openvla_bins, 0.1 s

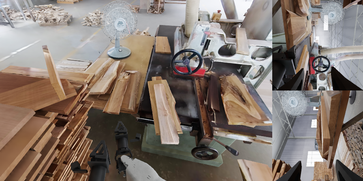R -91 206 787, -16 -69 71, -3 72 69, 52. L -141 237 579, 1 -67 74, 1 -74 -67, 41. Base. Head -16 42. Camera 725, 0 -74 -67

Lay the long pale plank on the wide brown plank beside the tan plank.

140 122 119 132 128 130 148 128 128 128 128 128 128 116 128 128 128 128 128
